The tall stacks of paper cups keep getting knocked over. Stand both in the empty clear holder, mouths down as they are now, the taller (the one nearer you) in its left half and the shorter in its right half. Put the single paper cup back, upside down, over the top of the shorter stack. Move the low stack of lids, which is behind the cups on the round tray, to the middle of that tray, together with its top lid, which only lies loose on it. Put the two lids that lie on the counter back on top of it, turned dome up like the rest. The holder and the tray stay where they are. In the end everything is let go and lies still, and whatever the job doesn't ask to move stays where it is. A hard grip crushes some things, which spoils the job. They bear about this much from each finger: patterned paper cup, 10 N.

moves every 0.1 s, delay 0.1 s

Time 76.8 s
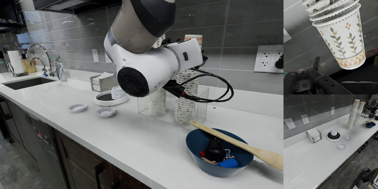C519 R548508388559489580426452547088e409452329

R489504498503502532500
R488504499503502532500
R485506501503503532500
R483506502504503531500
R478508504504503531500
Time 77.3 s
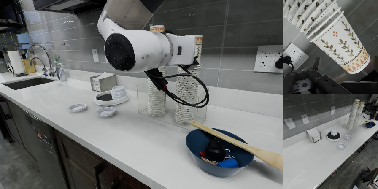C519 R545510389561507579450426546088e404449326

R475510505504502531500
R469513506504502531500
R465515506505502531500
R460517508505502531500
R456519508506502530500
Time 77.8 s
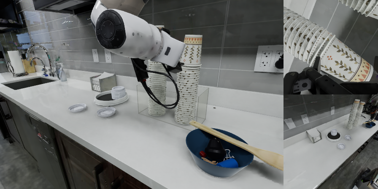C519 R537515393556523580480411540088e400446324

R465514504504502523500
R464514504504502521500
R462515505504502521500
R463514505503502520500
R460516508503502521500
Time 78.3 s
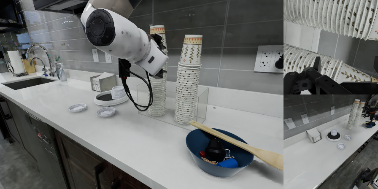C519 R524522398548532582504406534088e396444322

R458516509504502522500
R460516509503502521500
R460517511503502521500
R461518513503503522500
R465516512502503521500
